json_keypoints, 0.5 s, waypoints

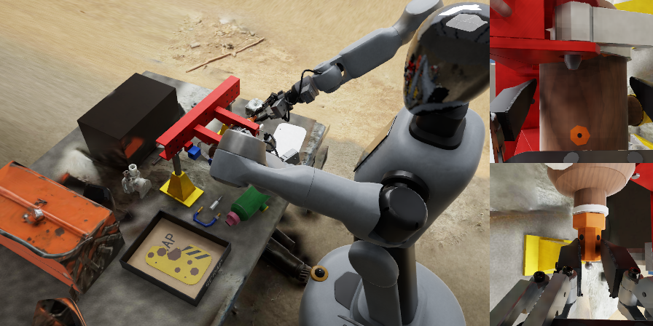R 538 -176 204, 68 45 -58, 66 -5 75, 20. L 542 -63 205, 85 -47 -24, -26 1 -97, 87. Camera 40 778 1189, 32 -58 -75, -87 -49 1
{"right": {"points": [456.4, -230.0, 273.4, 525.3, -175.2, 189.5, 551.5, -177.2, 219.0]}, "left": {"points": [440.1, -6.5, 233.1, 528.3, -61.9, 153.0, 556.2, -63.4, 256.3]}}

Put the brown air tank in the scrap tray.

{"right": {"points": [456.0, -230.0, 272.9, 529.7, -175.7, 194.7, 543.2, -176.6, 209.3]}, "left": {"points": [443.0, -7.9, 232.5, 538.3, -63.4, 177.8, 552.4, -64.2, 230.8]}}
